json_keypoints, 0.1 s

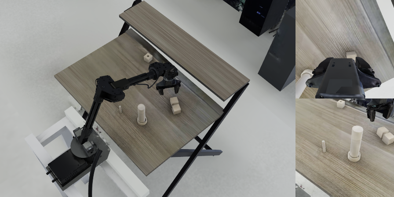R 406 -28 82, 4 -1 -100, 84 -54 4, 48. Camera -183 -590 1283, 35 41 -84, 76 -65 -1
{"arm": {"points": [400.3, -25.9, 201.7, 377.0, -9.1, 80.3, 434.2, -46.1, 83.3]}}

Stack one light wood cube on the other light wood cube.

{"arm": {"points": [410.2, -44.3, 192.1, 382.4, -29.6, 71.3, 442.4, -62.0, 72.8]}}
